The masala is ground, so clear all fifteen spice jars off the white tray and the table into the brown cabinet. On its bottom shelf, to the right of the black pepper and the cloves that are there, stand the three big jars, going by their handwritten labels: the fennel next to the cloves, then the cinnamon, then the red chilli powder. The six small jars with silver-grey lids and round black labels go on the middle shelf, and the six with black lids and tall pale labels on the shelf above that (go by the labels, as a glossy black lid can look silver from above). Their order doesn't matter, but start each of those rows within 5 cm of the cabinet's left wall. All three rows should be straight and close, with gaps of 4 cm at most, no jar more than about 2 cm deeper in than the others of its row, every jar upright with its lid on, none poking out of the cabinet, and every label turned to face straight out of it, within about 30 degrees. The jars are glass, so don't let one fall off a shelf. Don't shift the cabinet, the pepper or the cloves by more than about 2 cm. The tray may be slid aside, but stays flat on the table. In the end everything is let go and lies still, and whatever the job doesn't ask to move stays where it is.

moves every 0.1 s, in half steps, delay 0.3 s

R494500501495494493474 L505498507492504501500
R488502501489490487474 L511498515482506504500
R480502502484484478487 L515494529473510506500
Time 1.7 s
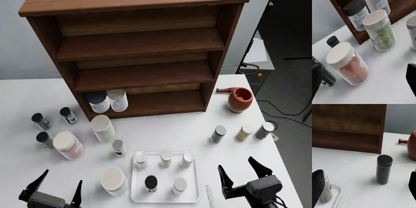C554 R562646300475524594597502526100 L426650290506531595587545480100

R478502504480480474500 L519488540471512505500
R469504505479474470500 L519486558470514501500
R465506507477470470500 L520488572468514499500
R463508509477466468500 L515494582470516499500
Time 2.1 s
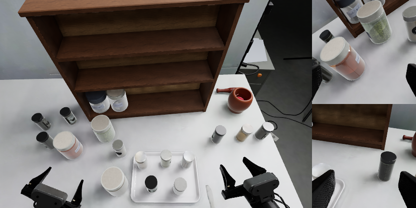C554 R560647300471532590595498531075 L427652293507544590585544471100

R465510511477466470500 L508498585472514498500
R465514513479464470500 L504502585474514496500
R465516515478462472500 L505506583474514494500
R462518517478460476500 L507512579475518490500
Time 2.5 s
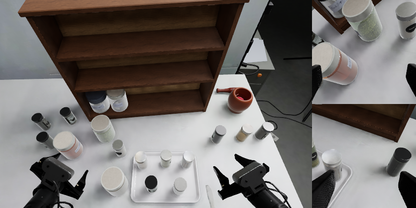C554 R554648301464549579588489547075 L430652303513562578581538456100

R464518517478460478500 L509516579475520488500
R466518517478460478500 L511520577477524486500
R468518517480458478500 L513522575478528482500
R470518519480458480500 L514522573482530478500
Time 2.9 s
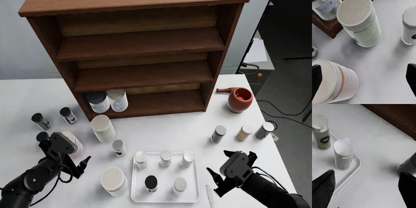C554 R548651303457564564573483566075 L430654317522572565578528443100

R472518518482456482500 L516524574486534475500
R472518518481454484500 L518526570490534473500
R476518518481454486500 L520524564494532473500
R483512513487468491500 L518514542498522480500
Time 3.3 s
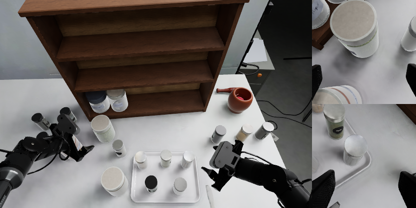C554 R544654306454576546554484582075 L431658329537578551570513430100

R485514511487468493500 L517512532499516484500
R485518513487464493500 L520514528501512486500
R487514509488470495500 L516510522501508490500
R489516507488470497500 L513504513501504492500
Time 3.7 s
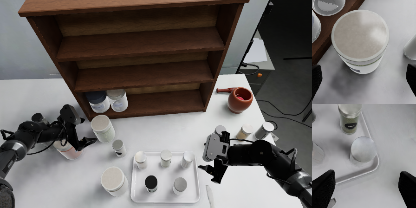C554 R540658310452583528534488593075 L432663339552575541559503419100

R489516507488470497500 L509496507501502494500
R489516509490468497500 L508494505501502494500
R493512505492478497500 L508496503
R496512502494484499500 L508496503
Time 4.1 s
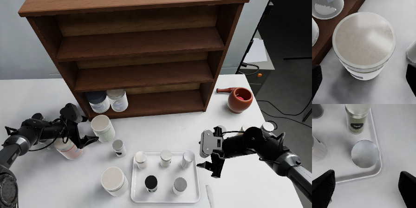C554 R538660312451585517520492598075 L433665341556573539557501418100

R494512499494484499500 L506496503
R494514501494482499500 L504498502
R492514503492482499500
R492512501494486499500
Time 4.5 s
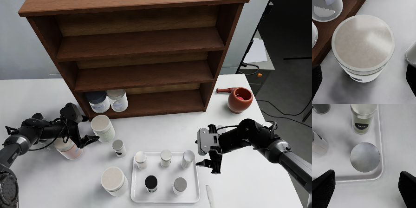C554 R537662313450586508508496600075 L434665342557572539556500417100

R494508497494490499500
R496504496496494500500
R498502496496494500500
R499502494496494500500
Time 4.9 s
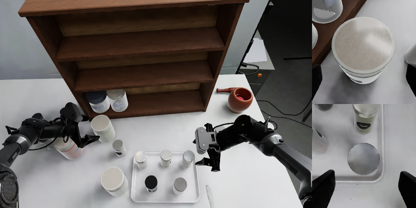C554 R536664315450587502501498600075 L434665342558571539556500417100

R499502494
R499502494
hold
hold
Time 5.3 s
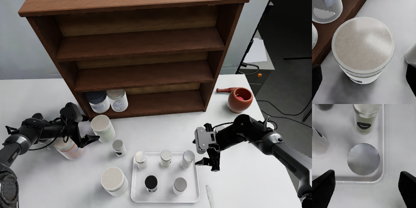C554 R536664314450587501500499600075 L434665342558571539556500417100

hold
hold
hold
R490518501500494500500 L511512507
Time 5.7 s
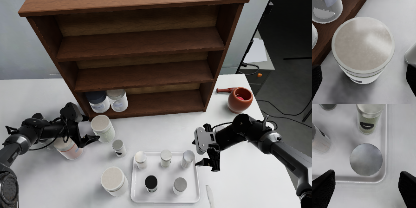C554 R535664314450587499498500600075 L434665342558571539556500417100

R480536500500486500500 L521524516
R474544502502486500500 L526532522
R474544504504490502500 L528536525502500502500
R478538504 L524532522
R482534500 L520528520
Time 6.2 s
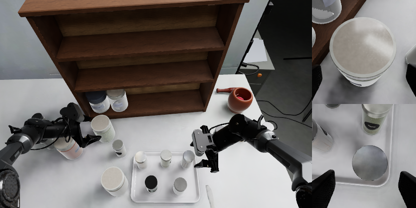C554 R534668313451587495492501600075 L436667343559571538556499417100

R486530499500502500485 L519522516
R488526499500504500485 L515520515
R494518497500504500487 L513516513502498502495
R498512498500504500494 L509514511502498502495
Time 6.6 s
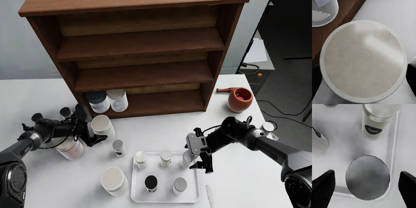C554 R530673314450587494487500599071 L440672346559571538555499417100

R500508498500504500492 L505508509502498502492
R500506498500504500494 L503506506502500502494
R500506498500504500460 L502504504502500502492
R500506498500504500460 L502502504502500504494
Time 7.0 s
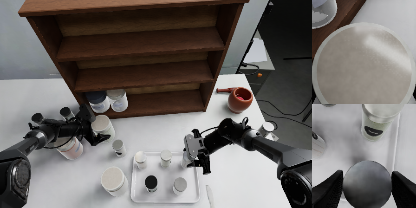C554 R529675314450587494487500599054 L442675348559571539555499417095

R500506498500504500460 L502502504502498504460
R502506498500502500460 L500500504502498502460
R502488496500502500460 L500500502502500502460
R502470496 L498502500500500502460
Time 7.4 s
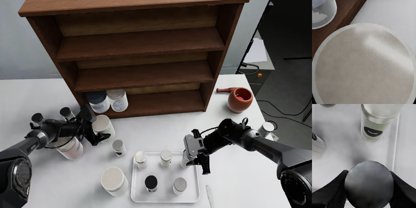C554 R528676314450586494488500599042 L443675348559571539555500417083

R502466496498502498490 L498484500500500502460
R503464494 L498468500
R505466486494508497490 L500464500
R508468481492516495490 L504460500
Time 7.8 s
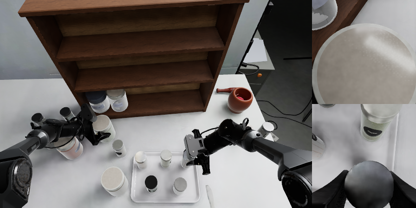C554 R529675313450587495489500599042 L443675348558571539555500417080

R514470473491526493490 L520462502
R521474468489534491490 L532468501498502500490
R527474472489540489490 L556472505496500504490
R528472482491546489490 L571474510493498505490
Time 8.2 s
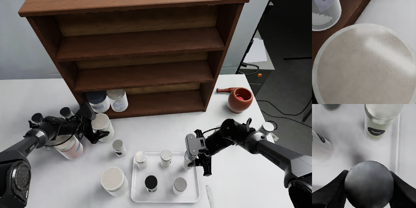C554 R530672311452588495496504600042 L442672349557572539557501418080

R529470495497550492490 L577476513495496506490
R530470501499550494490 L577478515495494506490
R529468511502550496490 L577480515497492506490
R531466517504552498490 L577482515498490504490
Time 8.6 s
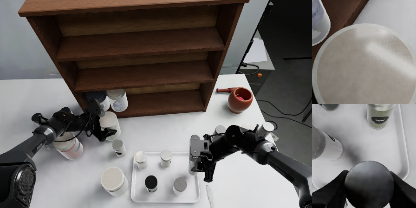C554 R533669306456590498515510598042 L450670349556575536556499417080

R530466523506552499490 L577488513498490504490
R532466525506554501490 L575490511498490502490
R534464527506554501490 L575490511500490502490
R536464529508554501490 L575488511500488500490
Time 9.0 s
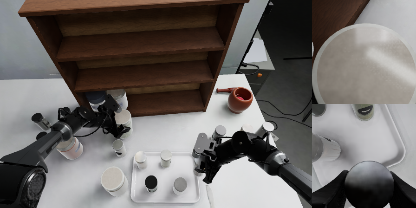C554 R538666305460592508544512589042 L466668351552578535558498419080

R536466529508554503490 L577488511502488500490
R535466531508554503490 L578488509502488500490
R537468531506554503490 L578488509502488498490
R537468531506554503490 L578488509504486498490
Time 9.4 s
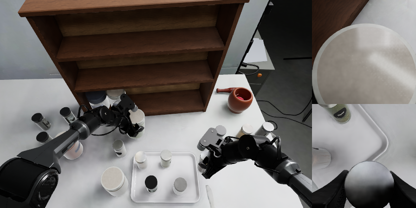C554 R542662308465592519567511573042 L480668351550579535562496421080

R537468531506554505490 L578486509506486499490
R537466533508556505490 L580486509506486499490
R537468533508556505490 L580486509508488497490
R539468534508554503490 L580486509510488497490
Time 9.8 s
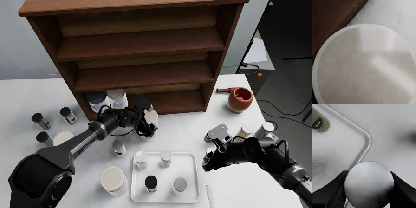C554 R548660310471592526585512551042 L493669350547580537566495425080

R539470534508554503490 L580484509512488495490
R539472534508554503490 L581482509513488493490
R539476532506554503490 L584480507515488491490
R539478532506554501490 L584480505517490491490
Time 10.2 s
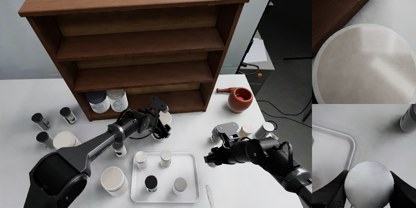C554 R553659312479593531596513524042 L507670350545580541570497429080

R540482530506554501490 L582482505517492489490
R540488528504554498490 L578484503517494489490
R540494524502552498490 L556484507515496491490
R540498524502552496490 L537486507511498493490
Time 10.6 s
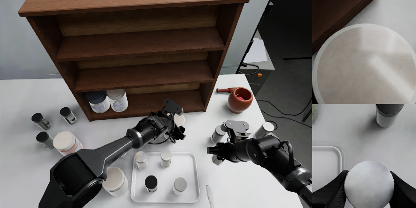C554 R558659314488593534599513499042 L518671349543577546574499433080

R538502519503552494490 L519492512509500493490
R541504518501552492490 L511500513507500495490
R541506516503552492490 L507506513507500495490
R541508514503552490490 L505514510506500497490
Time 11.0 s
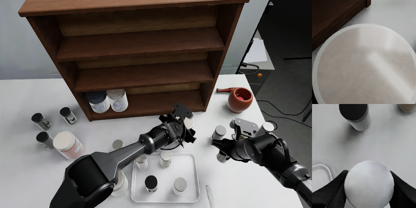C554 R564661316501594535593512466042 L528673348544574551576500435080

R543510514505552486490 L503506508506500497490
R543514510505552484490 L501498506
R545518508508550483490 L500496504
R546522506508550481490 L500496502
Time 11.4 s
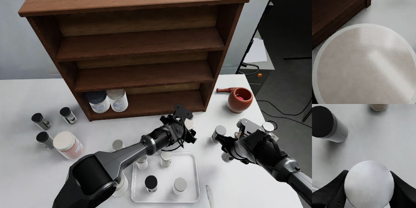C554 R570664317515594531580507441042 L529675349545572553576500435080

R546524504508544479490 L500496502
R542524504508540479490 L500496502
R532514503507526485490 L500496502
R522510504507516489490 L498496502
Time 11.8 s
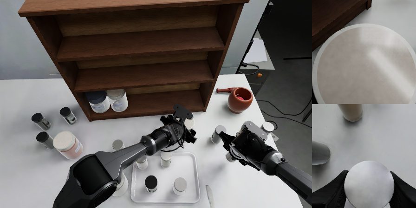C554 R576669317530591527562503422042 L529675349545571553576500436080

R516510505505508490490
R511512507503504492490
R507508509504502496490
R505506509
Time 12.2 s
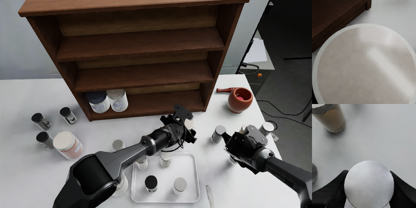C554 R579673317539589524550501414042 L530675350546571554576500435080

R505508509
R505510510
R505508510
R505504509
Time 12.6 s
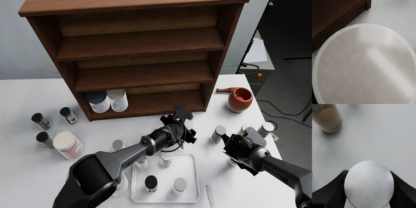C554 R580676317541588523549500413042 L530675349546571554576501435080

R503504506
R504504504
R502504502
R502504502
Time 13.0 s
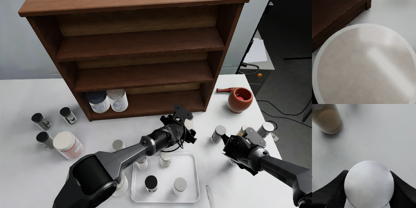C554 R581677317542587525549501413042 L529675349546571554576501435080

R502504502
R502504502
R502504500
R502504500500500498533 L500498500500500500521
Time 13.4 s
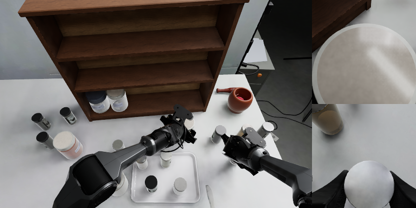C554 R581677317542587525549501413042 L529675349546571554576501435080

R502502500500500498533 L500498500500500500521
R502502500498502498527 L500498500500500500518
R504494502500502498507
R496478500 L491494489
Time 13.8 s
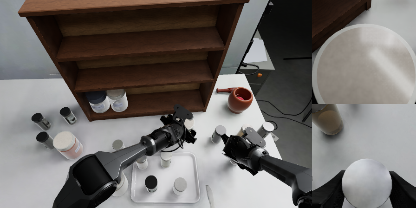C554 R581678317542587525549501413056 L530675349546571554576501435090

R488462495 L484484478
R477442490 L471468467
R469428485 L466456459
R466422481 L466460459502504500500
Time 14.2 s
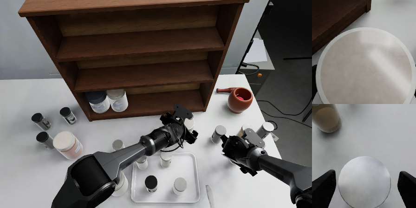C554 R580678317543587524549500413073 L529673349546570554576500435099

R464420477 L467470461504508498500
R466430477500500504500 L476488472510516495500
R470440479499498506500 L485498487515524489500
R481460486 L490500495520530482500
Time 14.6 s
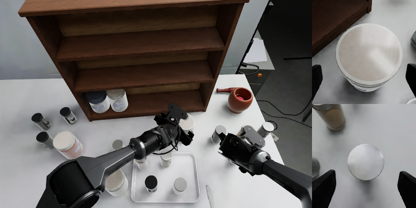C554 R575668315543587524549500413073 L523665344547570555576501435099

R491476493 L488498503522534480500
R496486498 L491494505524538476500
R496488500 L498490504522542476500
R496488500 L502490504518542474500
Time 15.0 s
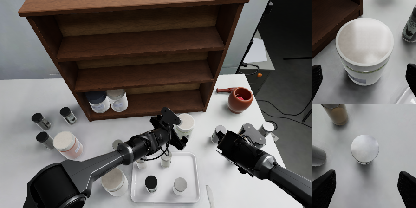C554 R571661312542588524549500413073 L520664341558562553567501426099

R496488500 L504492502514544473500
R498490500 L502502504510544475500
R498494500 L497514506506544476500
L491520509504546476500
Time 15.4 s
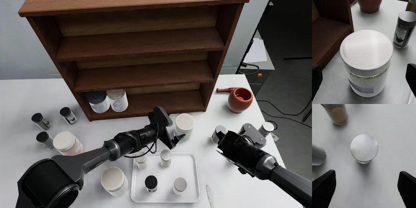C554 R571660311541588524550501413073 L519661343577545546549505413099

L489520515504546476500
L483526513502544478500
L483530509498536482500
L484530503497530486500
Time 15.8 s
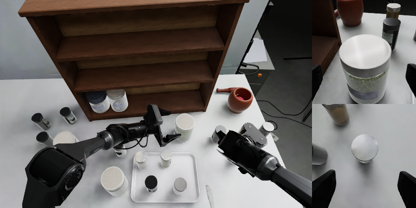C554 R571659311541588525550501413073 L517663345591532527527504404099

L490524501497522490500
L494522499497516492500
L498520500497512494500
L498522500494512495500
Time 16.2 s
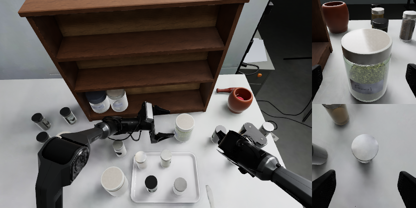C554 R571659311541588525550501413073 L514667347597523509509503400099

L496522502494512495500
L502522502494508495500
L506520501496506496500
L506514501
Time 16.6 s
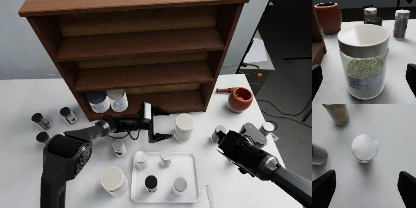C554 R571659311541588525550501413073 L513669347598520502501503400099

L504510498
L504506498
L502506498
L502508498
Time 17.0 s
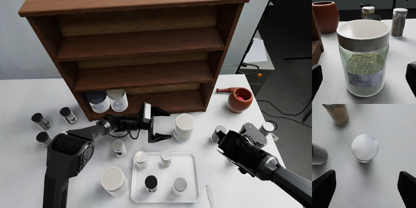C554 R571659311541588525550501413073 L514671348598519499499502400099

L502508500
L502506500
hold
hold
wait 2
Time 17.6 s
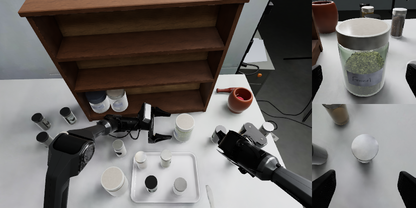C554 R571659311541588525550501413073 L514672348598519498498501400099

R484500495500494500500 L520508500
R467502489498488502500 L538518501
R449504481495482506500 L554524501
R438506474493480507500 L564526502
R430506470493478509500 L562522504
R427506465493476509500 L554514505
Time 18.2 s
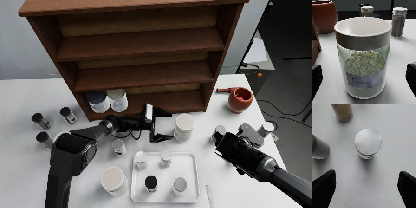C554 R567659311539588526554501416073 L517674348598518498497501400099

R425504463493474509500 L544510504
R423502461495474512500 L538506505
R423502461495474512500 L530506505498496500496
R423502463495474514500 L526506504
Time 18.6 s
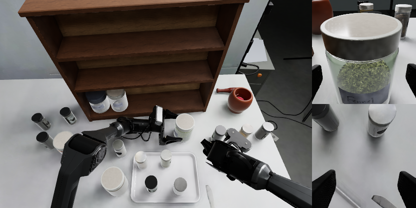C554 R556660306531591528565501424073 L526677347598518497496501400099

R421502465497474514500 L518504504498496502492
R419502465497474514500 L512502505498496502494
R417504464497472512500 L508502505500496502492
R417508462495472512500 L506502505500496500494
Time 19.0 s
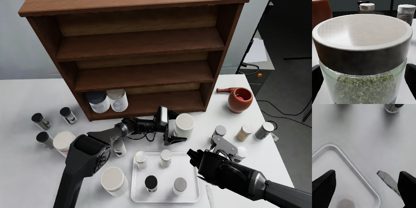C554 R543660299521593529576503435073 L530678348598518497497501400095

R419514461495472510500 L506502503500496500460
R421518459495470508500 L506500503500498502460
R433522462496472504500 L506500501500498502460
R441526467496476504500 L504500500500498502460
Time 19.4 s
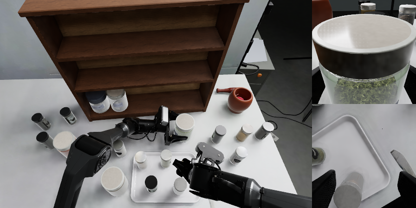C554 R531659293510595530585508448073 L531678348598518498498501400083

R460526478496484502500 L502484500500500500460
R473526488496488502500 L500466500
R484520495498494500500 L498454504500492500490
R490516497 L497442506502484498490
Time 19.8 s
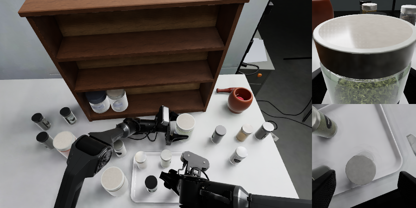C554 R521661287504596529591508460073 L531678348598518498498500400079

R496512500 L491442509502474496490
R496510500 L487446515503466492490
R496510500 L476458522505458494490
R496510500 L465462527504454496490
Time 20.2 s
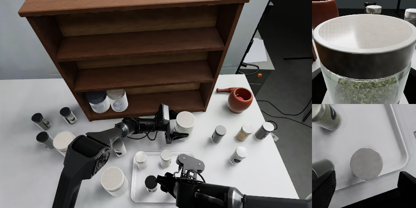C554 R519663285502596528593508463073 L531675349598520502502499400079

R498508500 L456468526504452500490
R498506500 L450470526502452500490
R500504500 L444472525502450500490
R502504500 L440472523502450500490
